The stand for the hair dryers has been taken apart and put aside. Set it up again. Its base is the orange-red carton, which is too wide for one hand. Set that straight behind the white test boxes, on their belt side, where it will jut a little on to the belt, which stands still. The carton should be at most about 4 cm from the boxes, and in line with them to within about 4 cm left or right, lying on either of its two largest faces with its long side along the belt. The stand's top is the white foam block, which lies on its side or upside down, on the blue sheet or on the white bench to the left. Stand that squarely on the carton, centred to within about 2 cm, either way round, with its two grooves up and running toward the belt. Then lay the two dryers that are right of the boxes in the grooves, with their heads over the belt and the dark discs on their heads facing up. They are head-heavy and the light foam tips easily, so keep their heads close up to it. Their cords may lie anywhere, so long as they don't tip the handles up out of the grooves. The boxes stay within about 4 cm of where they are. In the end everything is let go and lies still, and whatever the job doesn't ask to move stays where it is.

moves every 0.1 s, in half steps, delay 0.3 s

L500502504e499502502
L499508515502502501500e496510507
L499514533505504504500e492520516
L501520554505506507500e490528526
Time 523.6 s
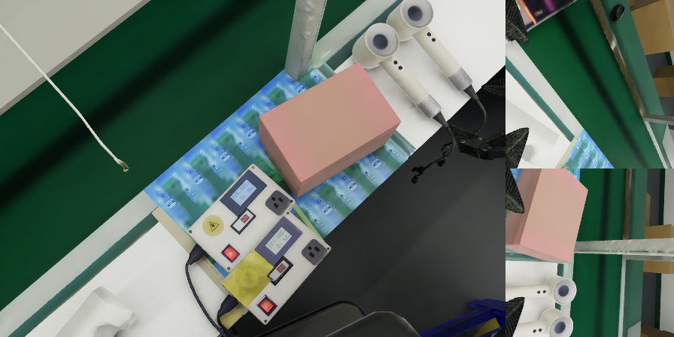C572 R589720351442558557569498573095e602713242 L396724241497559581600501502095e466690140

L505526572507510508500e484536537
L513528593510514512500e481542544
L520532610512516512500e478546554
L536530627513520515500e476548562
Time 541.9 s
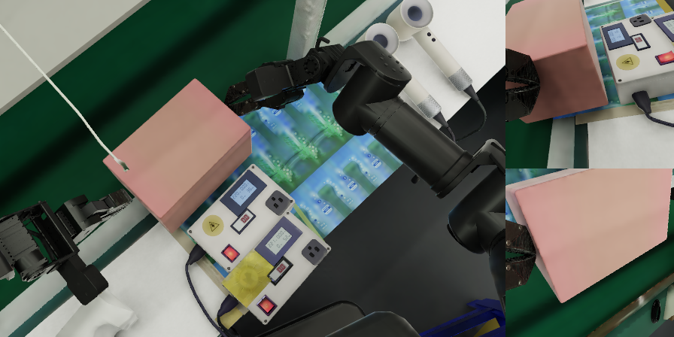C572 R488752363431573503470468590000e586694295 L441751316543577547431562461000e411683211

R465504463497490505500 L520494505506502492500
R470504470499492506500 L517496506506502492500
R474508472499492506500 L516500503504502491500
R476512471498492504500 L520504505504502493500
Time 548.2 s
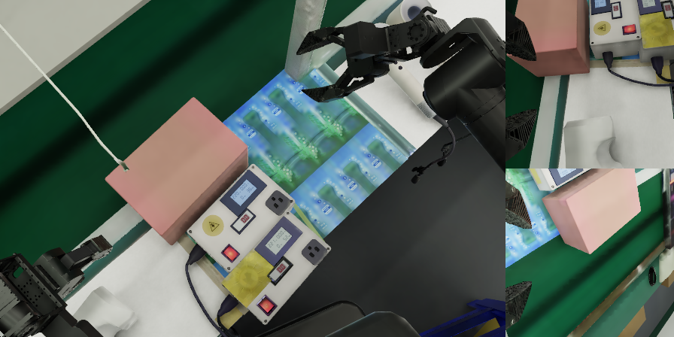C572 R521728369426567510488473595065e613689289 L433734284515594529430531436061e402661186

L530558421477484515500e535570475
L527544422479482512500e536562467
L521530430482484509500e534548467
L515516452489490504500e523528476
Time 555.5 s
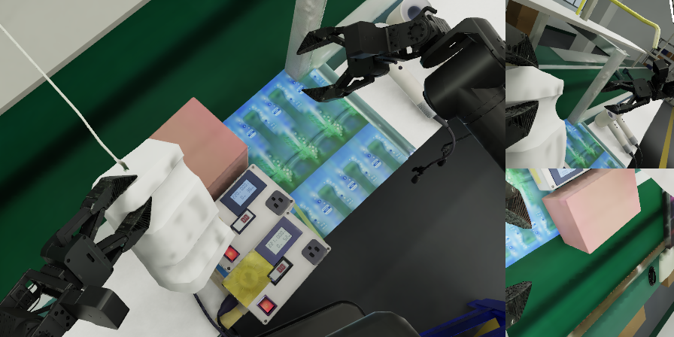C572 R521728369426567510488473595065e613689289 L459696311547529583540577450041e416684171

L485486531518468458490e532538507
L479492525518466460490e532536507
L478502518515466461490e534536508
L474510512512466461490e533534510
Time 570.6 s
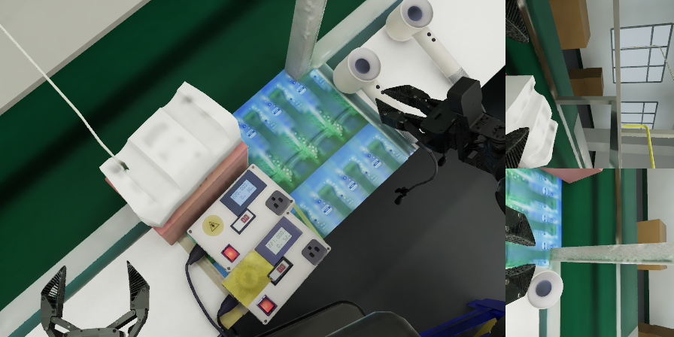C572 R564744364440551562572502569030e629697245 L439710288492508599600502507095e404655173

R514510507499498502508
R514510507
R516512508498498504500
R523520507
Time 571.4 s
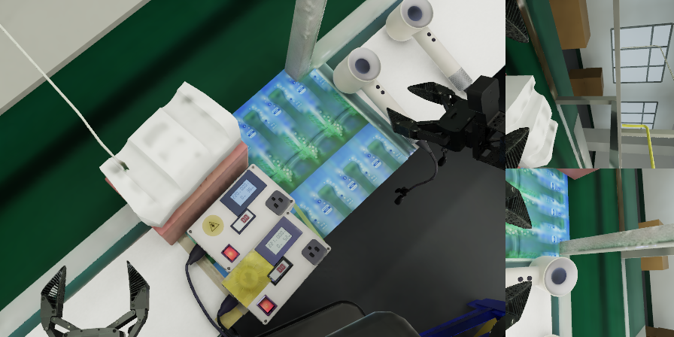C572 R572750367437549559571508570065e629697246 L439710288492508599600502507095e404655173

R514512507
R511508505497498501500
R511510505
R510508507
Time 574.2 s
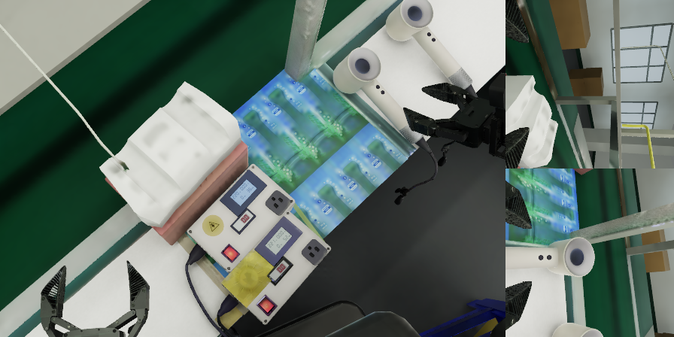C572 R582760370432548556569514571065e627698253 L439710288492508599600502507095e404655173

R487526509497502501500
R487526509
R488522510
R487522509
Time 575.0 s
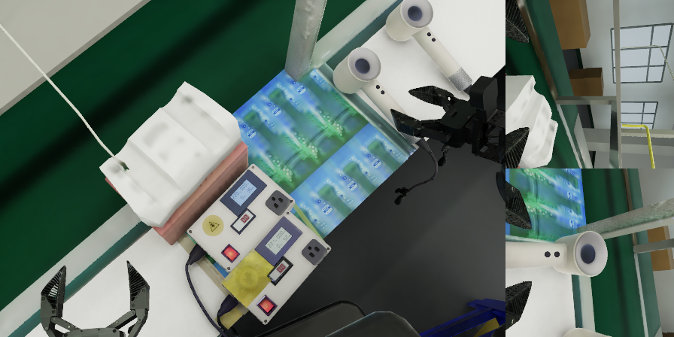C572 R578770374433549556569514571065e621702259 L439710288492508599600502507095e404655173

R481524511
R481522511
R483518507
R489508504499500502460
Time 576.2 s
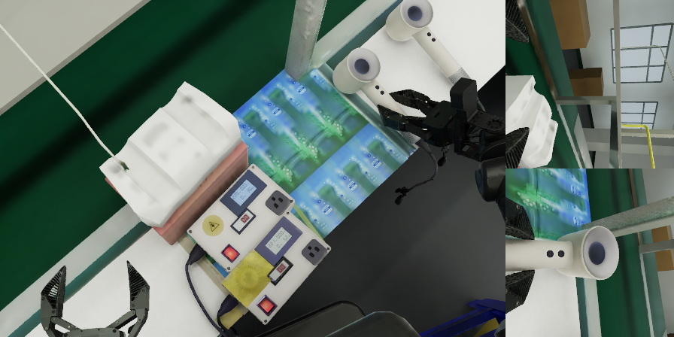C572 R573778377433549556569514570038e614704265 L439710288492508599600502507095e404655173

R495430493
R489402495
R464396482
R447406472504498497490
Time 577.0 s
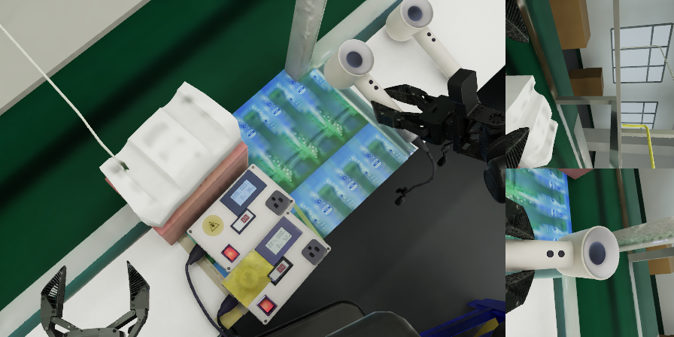C572 R564758370434551555570515570038e623701254 L439710288492508599600502507095e404655173

R432408471504498497490
R431408473
R445420484505498498490
R461436492
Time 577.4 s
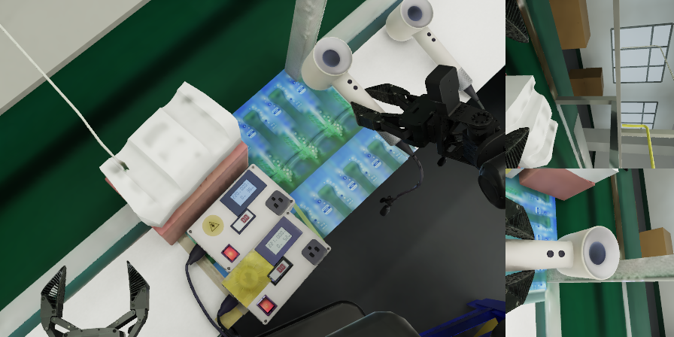C572 R550742363435554554570513570038e625700252 L439710288492508599600502507095e404655173

R484464501
R493478505
R500488509
R501488507
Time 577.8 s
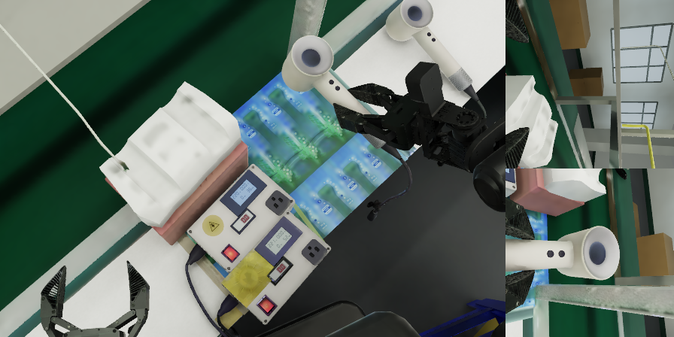C572 R541732358436555553569512571038e623702254 L439710288492508599600502507095e404655173

R501488507
R500492504
R499494502
R499496502
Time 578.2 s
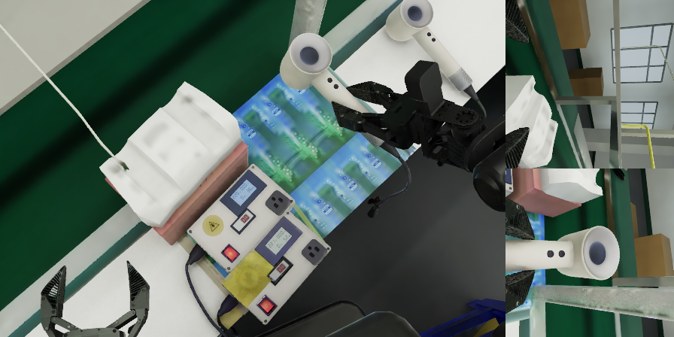C572 R540730358436554554569511571038e622702254 L439710288492508599600502507095e404655173

hold
hold
hold
hold
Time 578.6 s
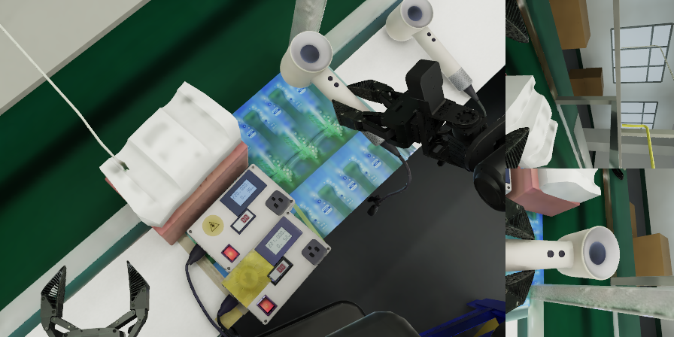C572 R540730359436554554569511571038e622702255 L439710288492508599600502507095e404655173

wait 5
R493498501e496502503
R471496504500500504490e488506510
R440494504499500511490e479510521
R409490504497498514490e466514533
R383482503497498516490e455516547
R360470500496496518490e443514557
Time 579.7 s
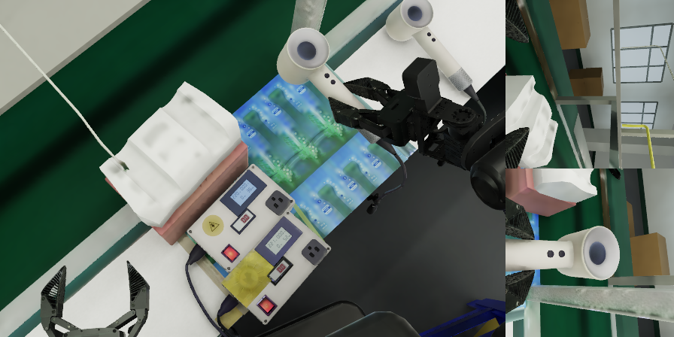C572 R537729360435552555570512571038e620703256 L439710288492508599600502507095e404655173

R341464493496494518490e435510564
R331458486495494515490e430504570
R326456473494492513490e423498576
R327456462494492508490e420488577
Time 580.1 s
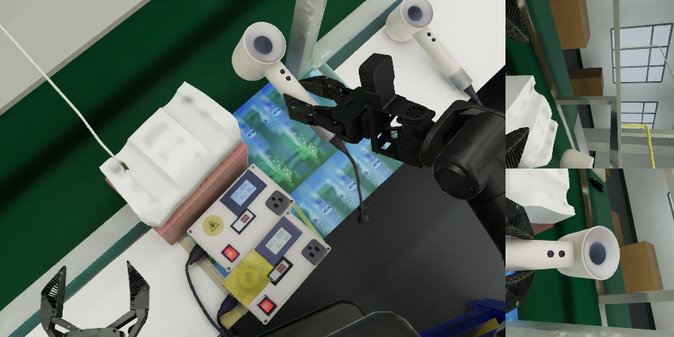C572 R514726360429547553568522570038e611705265 L439710288492508599600502507095e404655173

R335460451495492502490e418478578
R347466443496490494490e418470578
R367472440499490488490e419460574
R386480442501492485490e425454568
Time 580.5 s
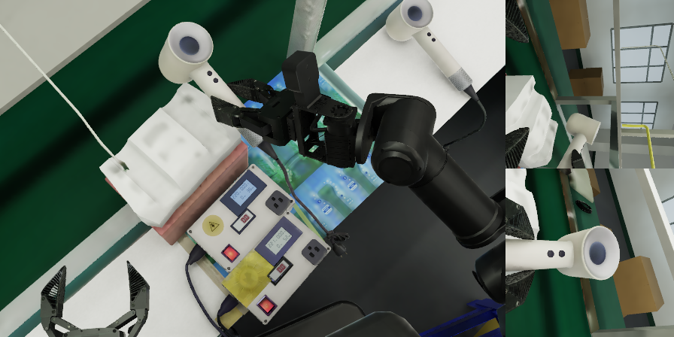C572 R481719355425545549564531570038e597704279 L439710288492508599600502507095e404655173

R410490447503494479490e430450561
R435500455507496477490e436448553
R454502466510498476490e445450544
R472508475510500476490e453452537
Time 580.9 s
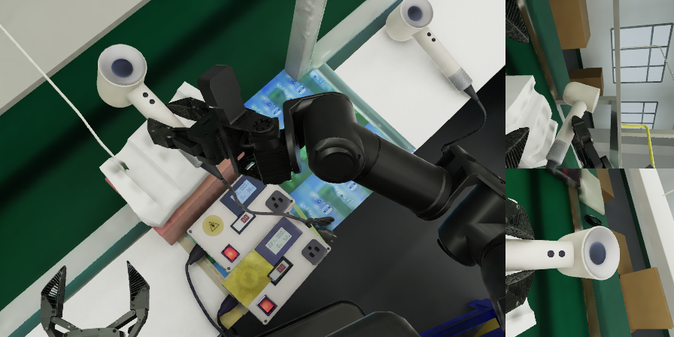C572 R457717344428553545564527572038e582697293 L439710288492508599600502507095e404655173

R481504484510500480490e462458528
R488502492510500485490e472468520
R493500496506500492490e481480511
R496498498e491492505
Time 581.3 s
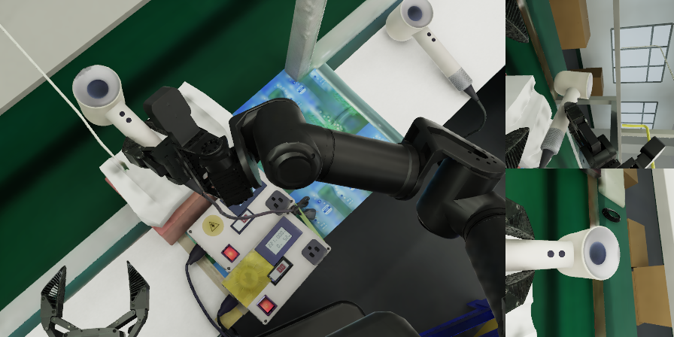C572 R450719337438563548568512572038e572688301 L439710288492508599600502507095e404655173

hold
hold
hold
hold
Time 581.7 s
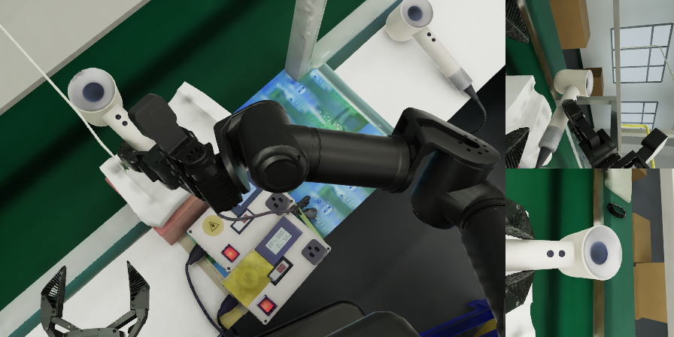C572 R449719337442564550569506572038e569684303 L439710288492508599600502507095e404655173

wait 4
R495506491499500497490
R494512481
R490518471496498498490
R491522469495498497490
R491522469495498497490
R493522470e493498501
R493520472495498497490e496494503
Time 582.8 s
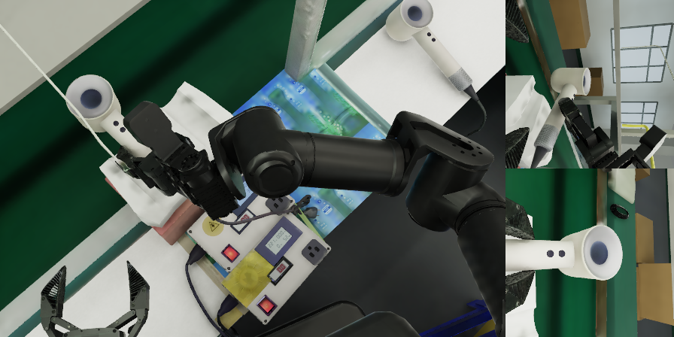C572 R448721334443565549569506572038e567685302 L439710288492508599600502507095e404655173

R499524484
R503526495
R504534491
R507540490
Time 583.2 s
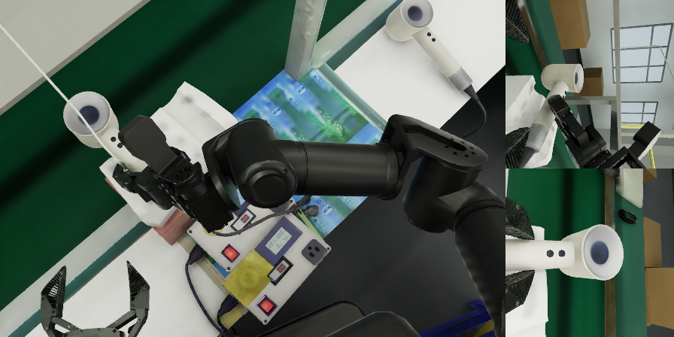C572 R446724329443568547568507573038e566685302 L439710288492508599600502507095e404655173

R510540494
R510540494
R510538494e511502501
R507526495500500500519e509498504
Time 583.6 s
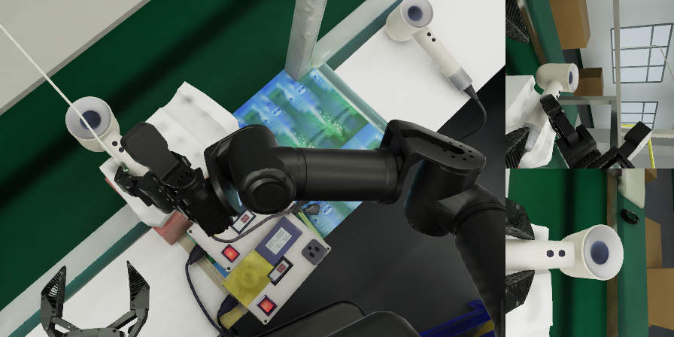C572 R446729328443567547568507573038e567687301 L439710288492508599600502507095e404655173

R507514499501500498519
R506506501501500498518
R508512497499500497509
R507514495
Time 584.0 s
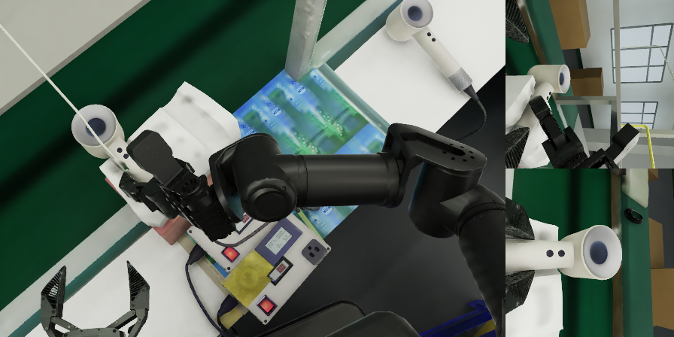C572 R447733327442567547568507573043e568687301 L439710288492508599600502507095e404655173

R509514495
R506512496
R504508497
R510460489499500497505
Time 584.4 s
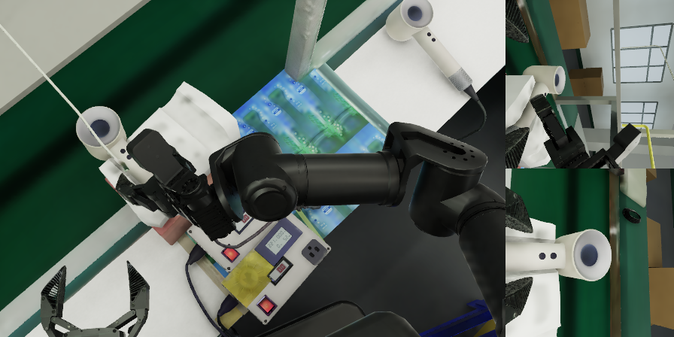C572 R447733328442567547568507573056e568687301 L439710288492508599600502507095e404655173

R516414481501500498505
R532398507504500502509
R558422528503502499507
R575436543504504497505
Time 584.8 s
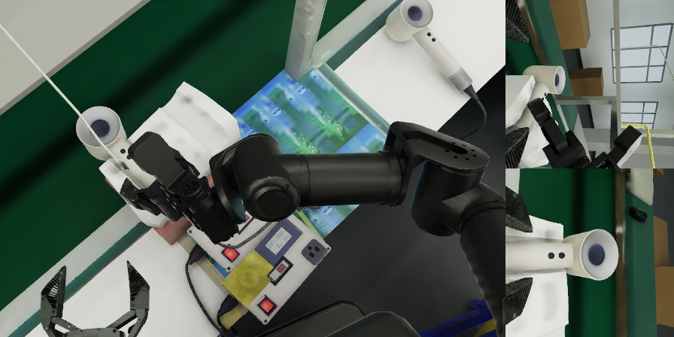C572 R449730325445569546568506573058e569686302 L439710288492508599600502507095e404655173

R574436540504502497500
R573436542504504497500
R573434542504504497500
R544458528e538466514
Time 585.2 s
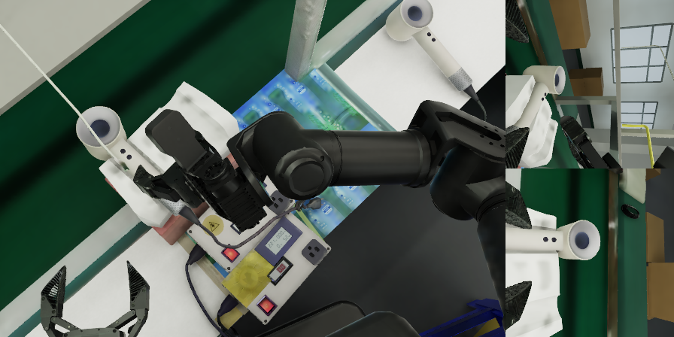C572 R461715328446570547569505572065e577681306 L439710288492508599600502507095e404655173

R516480517e516480508
hold
hold
R497496501
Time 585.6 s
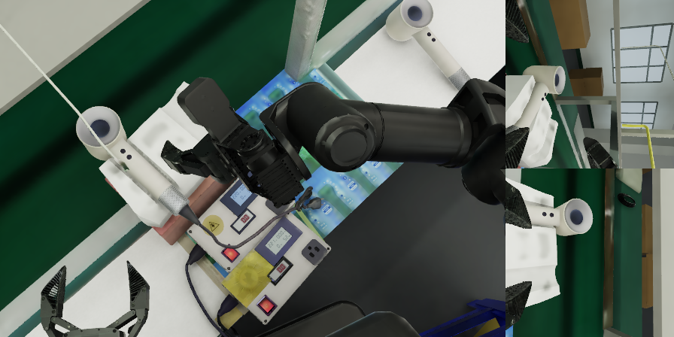C572 R472706335448570549570502571065e586675309 L439710288492508599600502507095e404655173

hold
hold
hold
hold
R502506505e503500499
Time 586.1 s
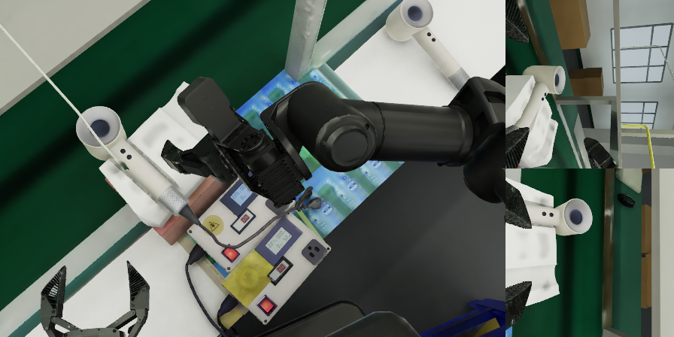C572 R472706335448570549570502571065e586674309 L439710288492508599600502507095e404655173

R511524523500504500500e512496499
R529548554499510497500e524492501
R551572583499514493500e538486501
R572588608500516491500e547480500
R600600629502518492500e557476497
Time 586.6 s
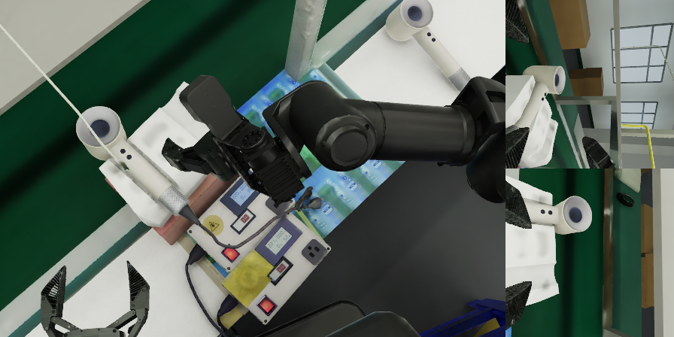C572 R472709337448570549571503570065e588673309 L439710288492508599600502507095e404655173

R633606647504520491500e568474493
R667606655508520488500e572472489
R698600655511518486500e575470483
R727592646512514484500e578468478
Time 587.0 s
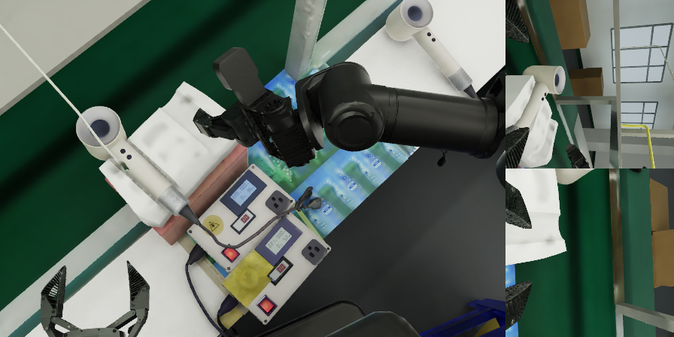C572 R486726359455571554578501563065e597670309 L439710288492508599600502507095e404655173

R751580629511510481500e578468473
R764564607510508480500e573468469
R770552581508504479500e570468465
R764542551504502478500e565470463
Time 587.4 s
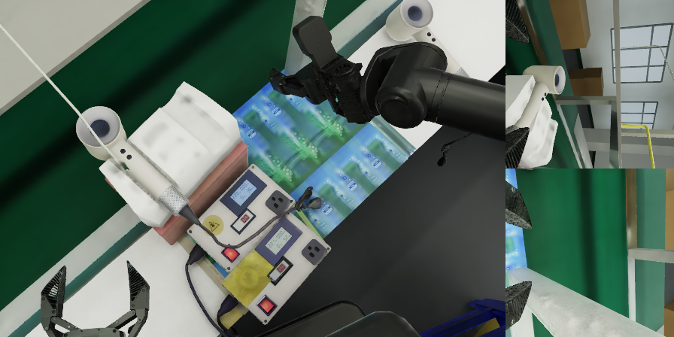C572 R524745388466570563582490556065e611664305 L439710288492508599600502507095e404655173

R747532523502500477500e556474463
R715522502499498479500e548478466
R681516490495498482500e539482470
R635508488497500488500e527488476
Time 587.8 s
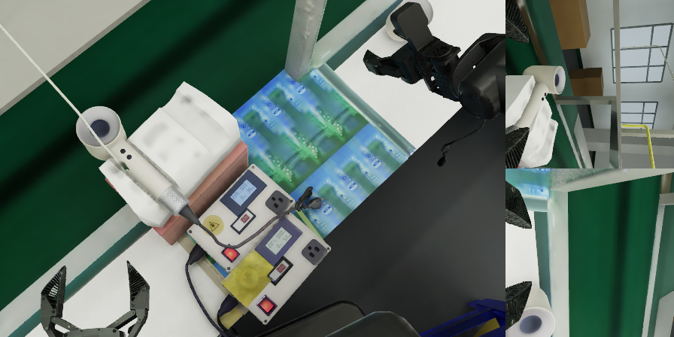C572 R574756402475571566580477555065e624658299 L439710288492508599600502507095e404655173

R580502490499500493500e516492486
R534502494e507496495
R508498502
hold
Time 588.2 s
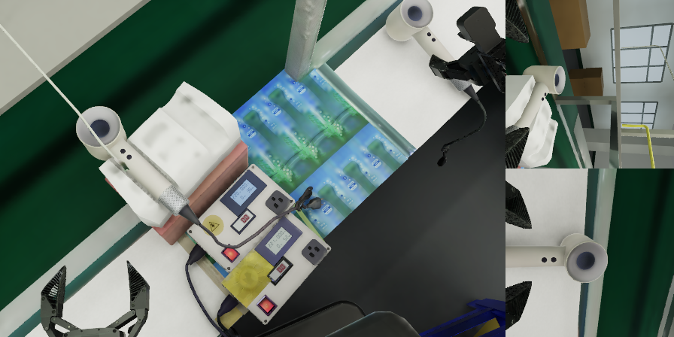C572 R606759400481575564576470557065e631655294 L439710288492508599600502507095e404655173

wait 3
R498512504
R498522508
R495532506499500497500
R495534506
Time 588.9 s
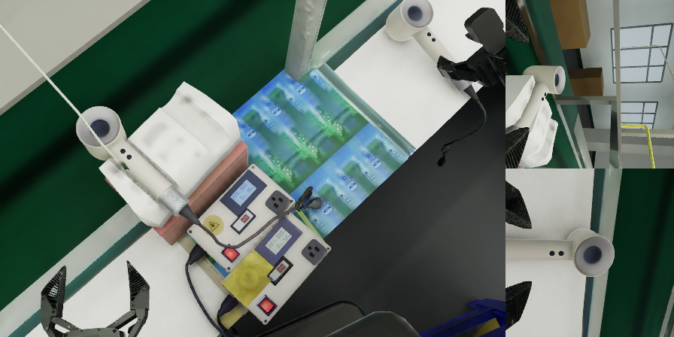C572 R609759400482575564576469557065e631655293 L439710288492508599600502507095e404655173

R492534507
R495534506
R495534506
R496530505
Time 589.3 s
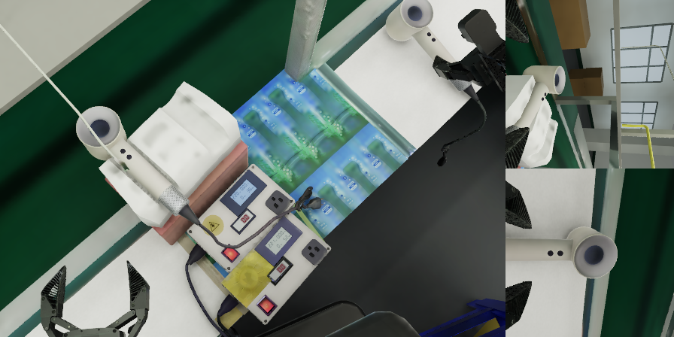C572 R608764403483575564576468557065e628658296 L439710288492508599600502507095e404655173

R495530506
R497530510
R497530512
R497530512
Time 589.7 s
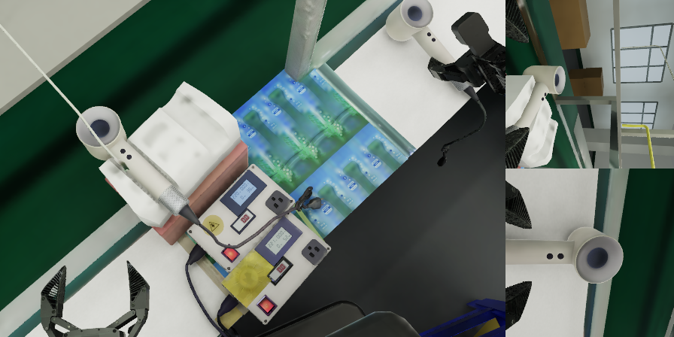C572 R607769405483575564576468557065e623663298 L439710288492508599600502507095e404655173

R496530513
R496530513
R496530513
R496526509
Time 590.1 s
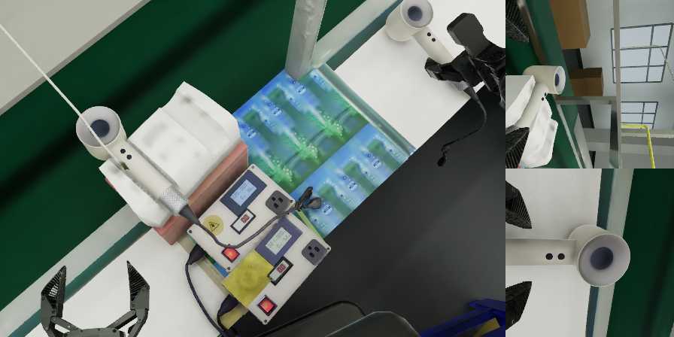C572 R607774407483575564576468557065e617669300 L439710288492508599600502507095e404655173

R495516502500502500460
R496508498500502500460
R498502499500502500460
R500500500500500500460
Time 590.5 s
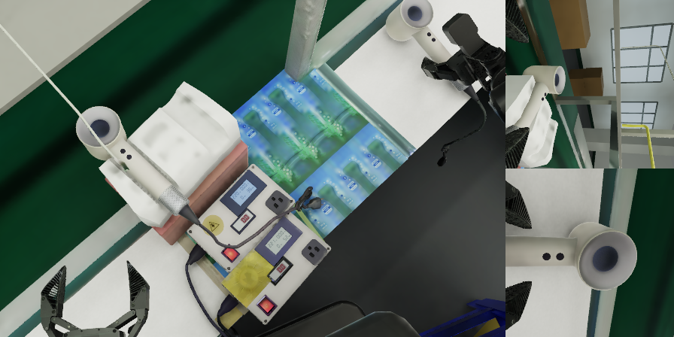C572 R607779410483575564576468557063e609675302 L439710288492508599600502507095e404655173

R500500500500500500462
R500500500500500500462
R500500500500500500462
R503482499
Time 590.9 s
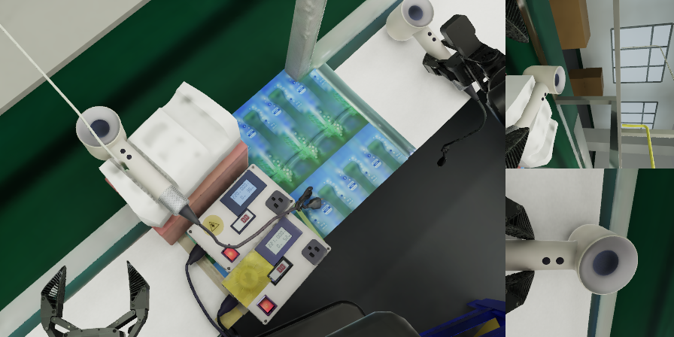C572 R607779410483575564576468557038e609675302 L439710288492508599600502507095e404655173

R504464497
R495430491
R486402487
R459398471501498503490
R442406459499498502490
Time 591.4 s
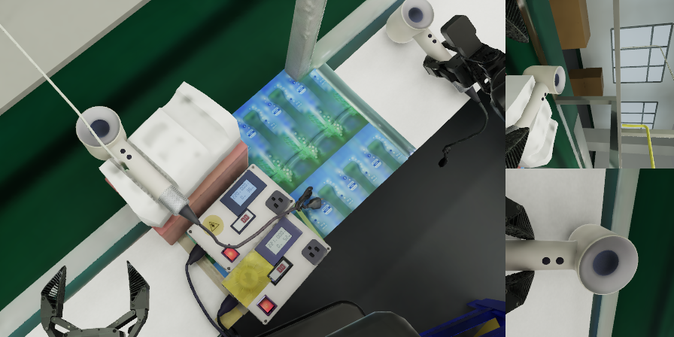C572 R606777407484576563575469558038e615670301 L439710288492508599600502507095e404655173

R427414449496496503490
R426414451498496504490
R425412452499496502490
R424414452499496502490
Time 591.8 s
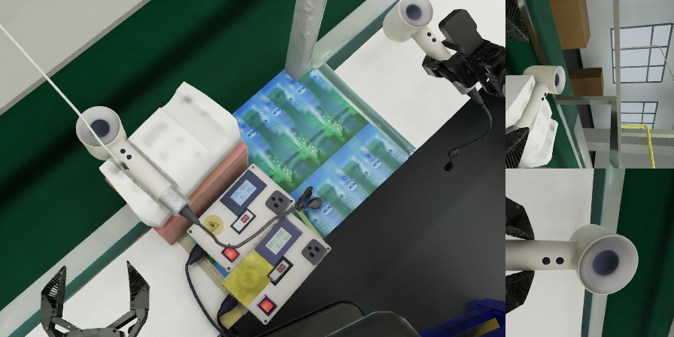C572 R599762398484578560575469559038e628655296 L439710288492508599600502507095e404655173

R422414451498496504490
R424414452499496502490
R426414451499496502490
R422414451499496502490
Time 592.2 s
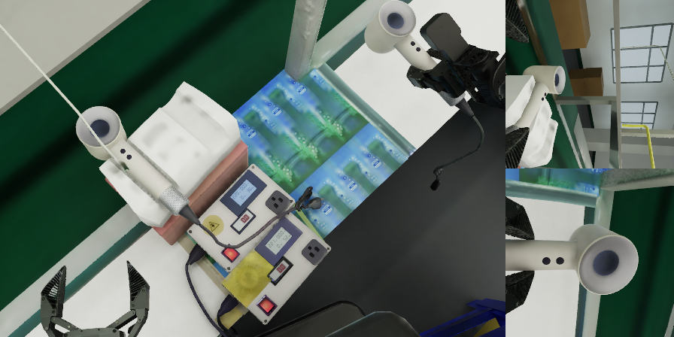C572 R585748385484581556573472562038e635648291 L439710288492508599600502507095e404655173

R424416452499496502490
R422416451499494502490
R424418450499494502490
R423418449499494502490
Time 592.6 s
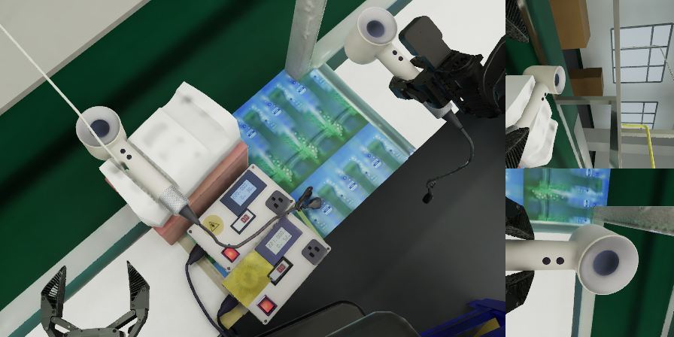C572 R572734373484583553572474564038e636644290 L439710288492508599600502507095e404655173

R423420449
R422422451499494502490
R442440465
R459454480
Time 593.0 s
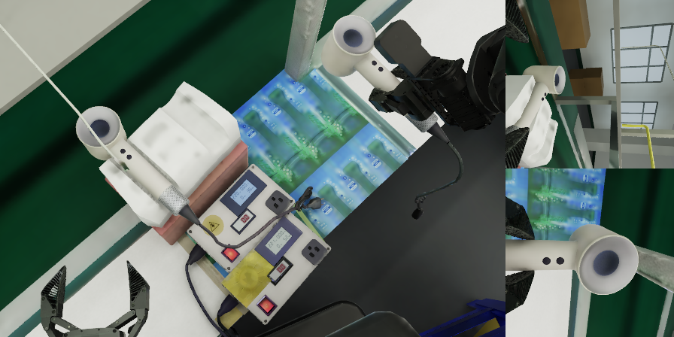C572 R558721360483585549571476566038e635641292 L439710288492508599600502507095e404655173

R479474492
R487486500
R495490506
R496492505
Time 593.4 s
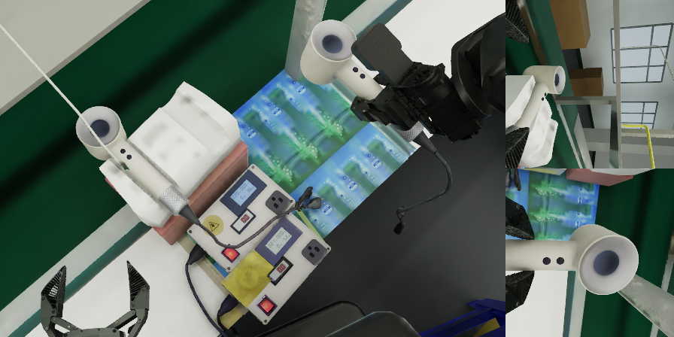C572 R549711353482586548569477568038e632639295 L439710288492508599600502507095e404655173

R496492505
R496492505
R496494503
R497496501
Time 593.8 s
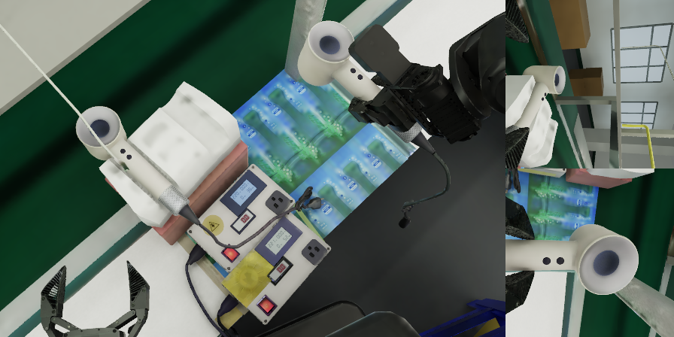C572 R548711352481586548569477568038e631638295 L439710288492508599600502507095e404655173

hold
hold
hold
hold
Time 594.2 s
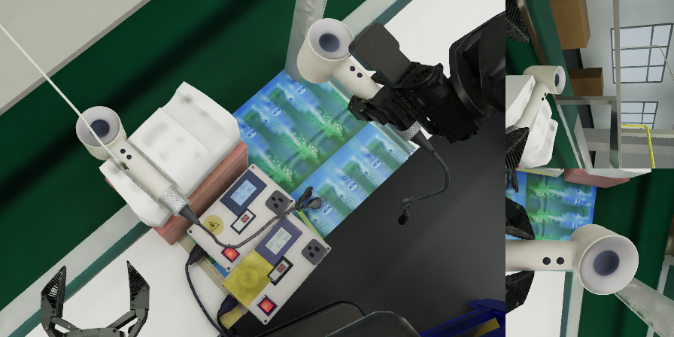C572 R548710353481585549569477568038e631638295 L439710288492508599600502507095e404655173

hold
hold
hold
hold
